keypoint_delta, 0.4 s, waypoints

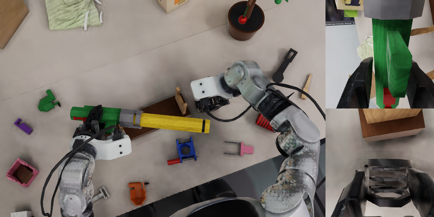R 108 924 302, -49 86 -12, -25 -1 97, 41. L -140 789 227, 13 52 84, 1 85 -53, 30. Camera 940, 0 96 30, 100 0 0

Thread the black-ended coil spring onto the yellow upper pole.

R504462493492500538512501458 L501501499497473518497524486
